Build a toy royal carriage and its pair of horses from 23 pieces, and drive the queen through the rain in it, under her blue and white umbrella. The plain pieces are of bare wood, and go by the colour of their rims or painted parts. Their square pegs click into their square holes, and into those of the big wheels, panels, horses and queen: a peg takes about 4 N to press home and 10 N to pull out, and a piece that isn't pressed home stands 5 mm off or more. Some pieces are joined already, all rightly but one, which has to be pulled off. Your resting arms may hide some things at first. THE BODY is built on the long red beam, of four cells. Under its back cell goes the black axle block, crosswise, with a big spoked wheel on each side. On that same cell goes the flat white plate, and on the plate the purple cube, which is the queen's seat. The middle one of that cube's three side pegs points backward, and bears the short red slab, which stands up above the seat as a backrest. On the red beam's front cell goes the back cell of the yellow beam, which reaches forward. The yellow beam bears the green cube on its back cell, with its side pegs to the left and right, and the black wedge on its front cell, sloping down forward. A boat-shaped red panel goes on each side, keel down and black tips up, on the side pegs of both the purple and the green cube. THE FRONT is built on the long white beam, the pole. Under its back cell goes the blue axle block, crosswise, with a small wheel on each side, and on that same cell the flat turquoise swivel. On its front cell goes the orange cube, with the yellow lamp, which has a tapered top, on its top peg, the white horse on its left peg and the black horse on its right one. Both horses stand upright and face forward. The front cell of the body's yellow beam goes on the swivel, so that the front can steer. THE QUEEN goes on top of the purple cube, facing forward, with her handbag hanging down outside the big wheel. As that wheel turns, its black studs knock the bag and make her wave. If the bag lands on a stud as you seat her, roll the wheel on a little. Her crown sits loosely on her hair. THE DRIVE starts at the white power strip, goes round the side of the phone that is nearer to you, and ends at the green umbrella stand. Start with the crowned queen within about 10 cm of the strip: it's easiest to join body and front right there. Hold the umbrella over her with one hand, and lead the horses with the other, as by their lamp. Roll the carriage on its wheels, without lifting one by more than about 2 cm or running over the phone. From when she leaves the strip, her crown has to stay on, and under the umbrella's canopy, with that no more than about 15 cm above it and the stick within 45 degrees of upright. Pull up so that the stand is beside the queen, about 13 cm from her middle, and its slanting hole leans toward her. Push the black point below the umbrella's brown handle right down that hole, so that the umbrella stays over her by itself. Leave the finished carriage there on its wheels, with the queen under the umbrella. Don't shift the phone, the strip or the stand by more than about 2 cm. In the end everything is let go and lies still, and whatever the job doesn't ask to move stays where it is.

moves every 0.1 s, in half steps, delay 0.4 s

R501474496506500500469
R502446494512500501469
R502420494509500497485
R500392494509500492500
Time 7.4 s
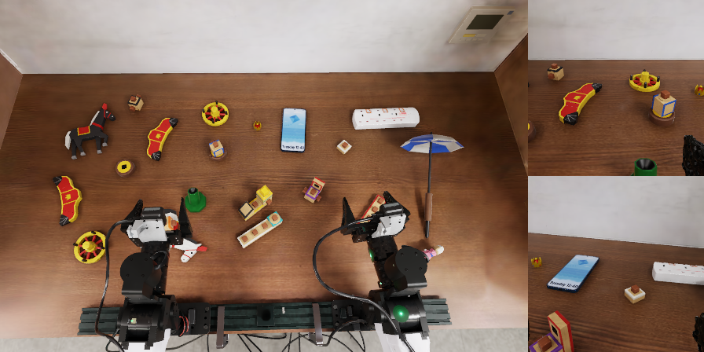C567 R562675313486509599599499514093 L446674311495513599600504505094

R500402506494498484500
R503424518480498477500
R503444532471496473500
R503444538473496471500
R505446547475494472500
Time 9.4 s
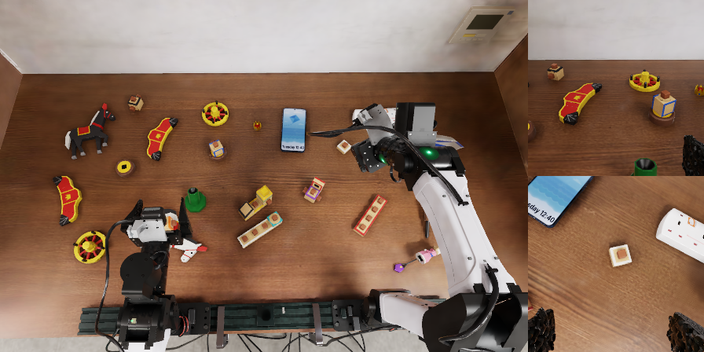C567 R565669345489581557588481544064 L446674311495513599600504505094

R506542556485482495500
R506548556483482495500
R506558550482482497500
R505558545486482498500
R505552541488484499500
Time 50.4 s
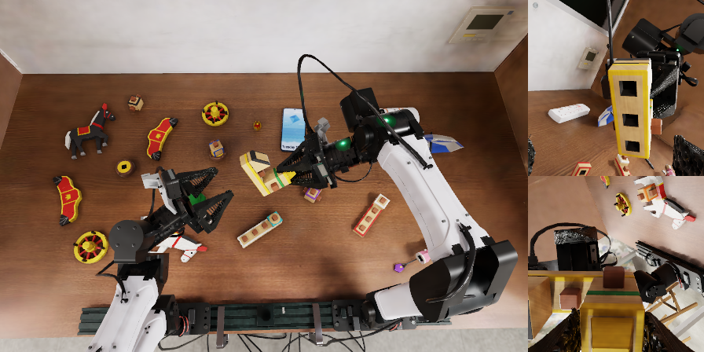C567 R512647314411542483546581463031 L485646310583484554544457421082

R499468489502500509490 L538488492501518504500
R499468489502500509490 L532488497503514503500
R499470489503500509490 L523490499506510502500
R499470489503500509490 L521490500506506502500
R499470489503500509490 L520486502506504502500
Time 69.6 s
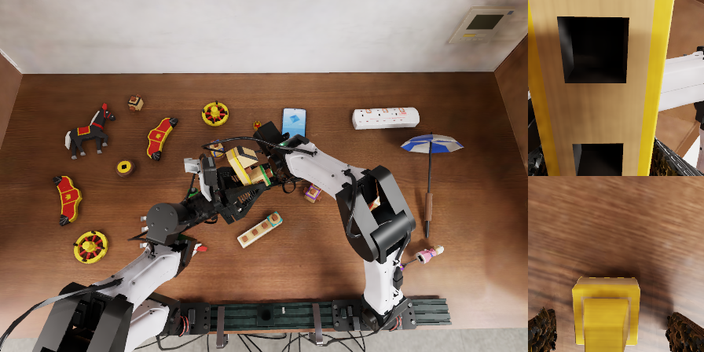C567 R513713339497599516596499527062 L501644312589476540525452416053

R480400490483512549500 L486504485493510502490
R472392490484512554500 L497504489494508500490
R467388486484512556500 L502504492494506500490
R467388484484514556500 L501502496
R467386486485514556500
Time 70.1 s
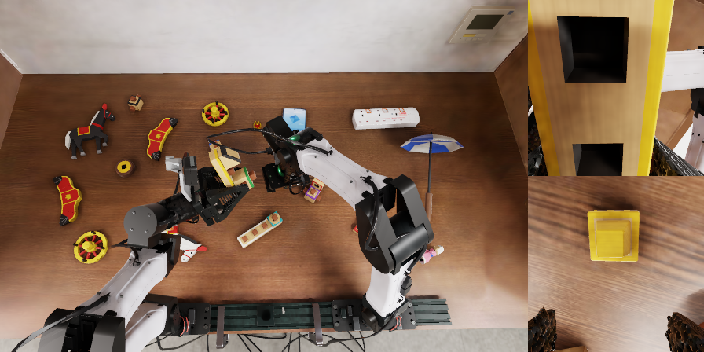C567 R515703331488599504597511523062 L494642310591479536523453415053

R469384487485514556500
R469380487487516557500
R470376487487516557500
R473372486485516558500
R475372486485516558500
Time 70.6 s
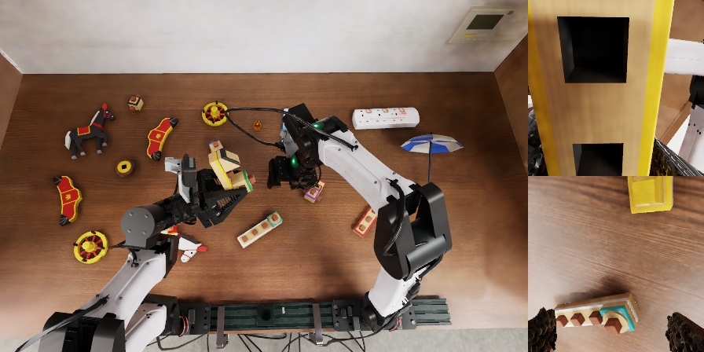C567 R514691326463592489592537509062 L494642308592480534521452415053

R474370488487516559500
R477366487487516557500
R480364484485516556500
R484366483484516556500
R487366480483514558500
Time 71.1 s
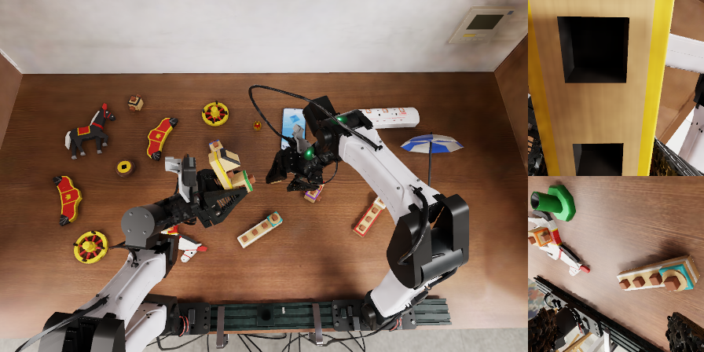C567 R511677322438577482579561490062 L494642308592480534520450416053

R491368474481514557500
R490374470478510554500
R491386466477508550500
R492404471482506540500
R491422468482504532500
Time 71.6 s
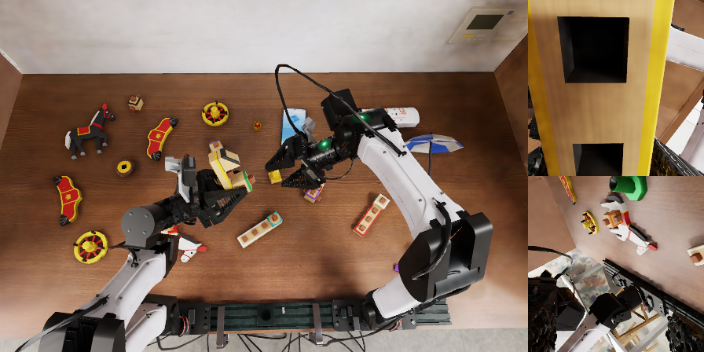C567 R509659320418554483557578473062 L494642308592480534520450416053

R487436467484502527500
R485448466484500520500
R485454464485498516500
R491458468488496513500
R491464472492496512500
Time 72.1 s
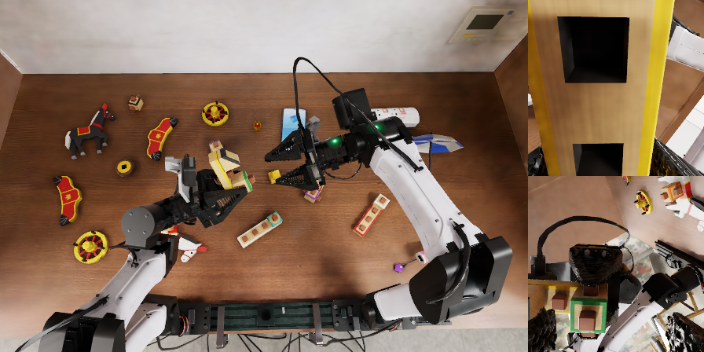C567 R507646317407533484536585461062 L494642308592480534520450416053

R488470476499496510500
R485472475502496509500
R485472475502496509500
R492474479502496507500
R497476480500498506500
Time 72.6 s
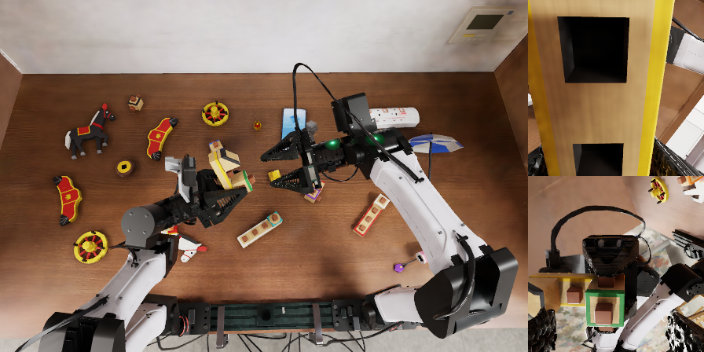C567 R504644315405527483531583454062 L494642308592480534520450416053

R501474484503498505500
R501474484505498506500
R503472484507496506500
R503472484507496506500
R502472486508496507500
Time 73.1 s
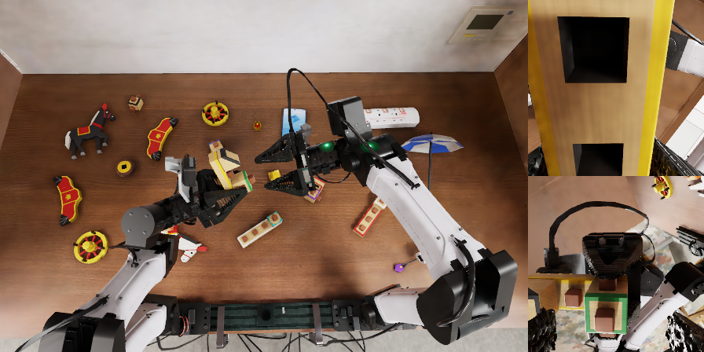C567 R502644314405525482530583453062 L494642308592480534520450416053

R502470486510496507500
R502470486510496507500
R501472488510496507500
R502470486510496507500
R502472486510496507500
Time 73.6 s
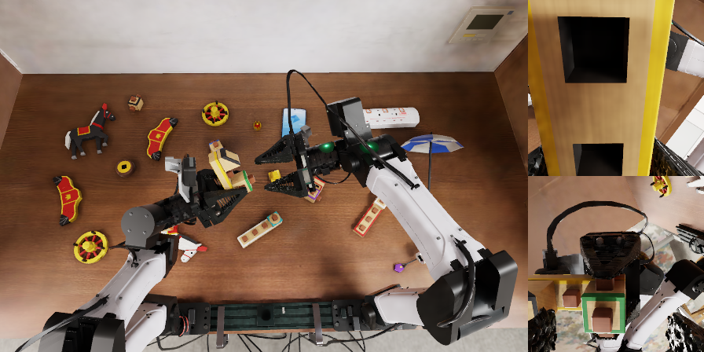C567 R502644313405525482531582451062 L494642308592480534520450416053

R502472486510496507500
R502470486510496507500
R510468488510498507500
R516466488510498507500
R522462490510498507500
R519458493516496509500
R507454496521496513500
R495454496523496513500
R489460495519496512500
R491466489512498510500
R492470483507496506500
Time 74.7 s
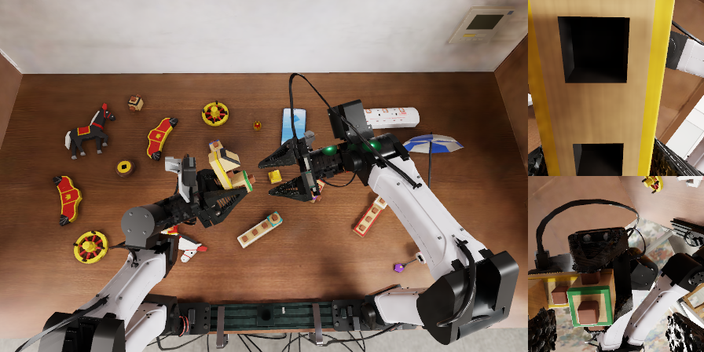C567 R504645312406527481533578447062 L494642308592480534520450416053

R499474481503498505500
R501474484505498506500
R502474486507498506500
R502474486508498507500
R502474486509496505500
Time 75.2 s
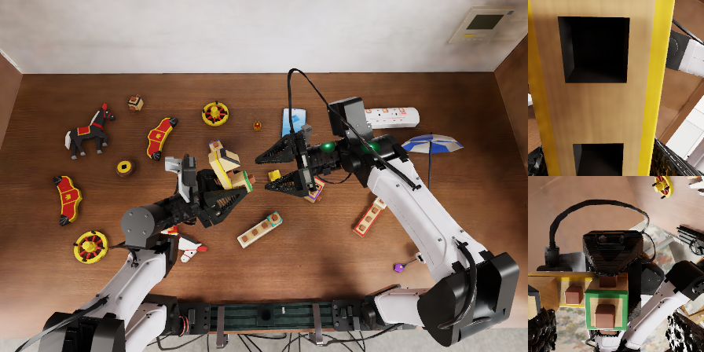C567 R502643313405525482530583452062 L494642308592480534520450416053

R502474486509496505500
R502472486511496505500
R501470490514496508500
R501470490514496508500
R501470490512496508500
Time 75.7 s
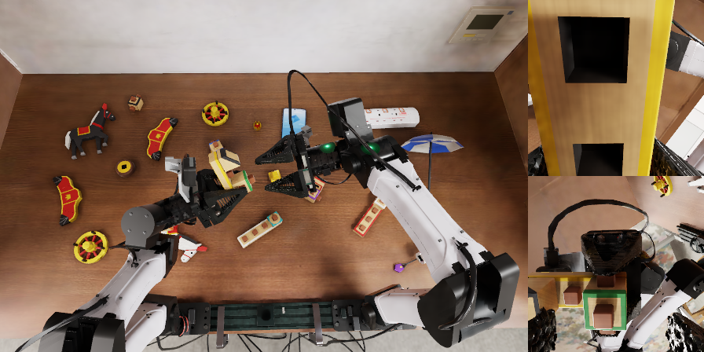C567 R502644313405525482531581450062 L494642308592480534520450416053

R501470490512496508500
R501470490512496508500
R501470490512496508500
R501470490512496508500
R501470490512496508500
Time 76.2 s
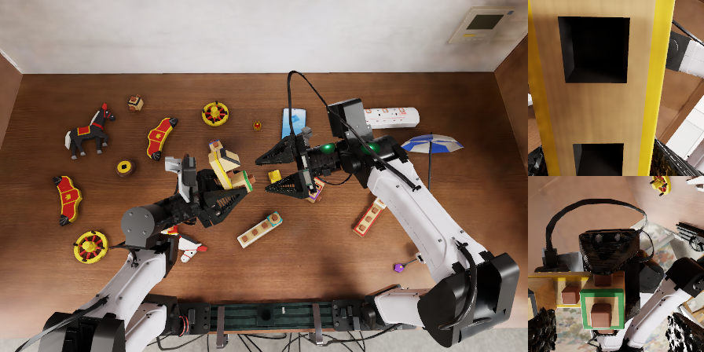C567 R502644313405525482531581450062 L494642308592480534520450416053

R501470490512498508500
R500474492511498505500
R500486492
R499496496
R499496496
R499496496
R499496496
R499496498
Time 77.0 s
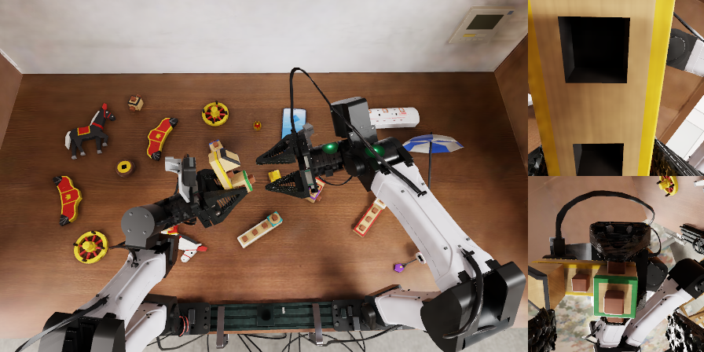C567 R502641312404524483529584455062 L494642308592480534520450416053

R499496498
R499496498
R499496498
R501496498
R501496498
R501496498
R485500495500496500500
R471504492
R467506492499496498500
R473516494492498493500
R478522498490500491500
R479522502492502491500
R479522506494502492500
R485524510492504493500
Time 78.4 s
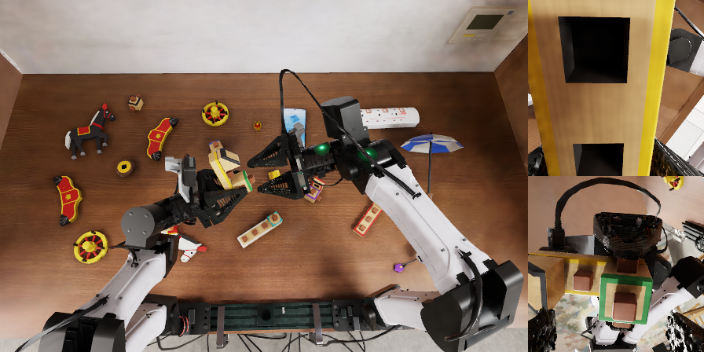C567 R498639310405523479530586459062 L494642308592480534520450416053

R485524510492504493500
R483528509490504491500
R483530508488502490500
R488530511490504491500
R492526512492504493500
